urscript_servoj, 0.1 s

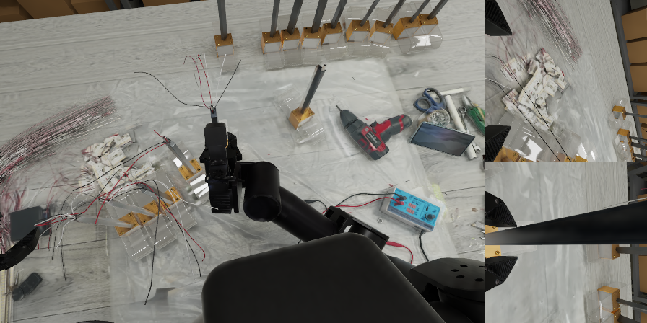R joints -15 -3 48 -111 -55 41 -81, 437 55 124, 75 -5 -66, -7 -100 0, 37. L joints 18 22 66 -109 -5 26 -95, 270 546 199, 70 -40 -59, -50 -86 -1, 103. Camera 153 32 838, 27 -4 -96, -14 -99 0
servoj([-0.2673, -0.0517, 0.8465, -1.9402, -0.9641, 0.7106, -1.4066]) # right
rq_move(163) # right
servoj([0.3223, 0.3846, 1.1465, -1.9077, -0.0909, 0.4568, -1.6607]) # left
rq_move(0) # left

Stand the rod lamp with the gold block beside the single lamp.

servoj([-0.2426, -0.0289, 0.8687, -1.8995, -0.9167, 0.6540, -1.4148]) # right
rq_move(174) # right
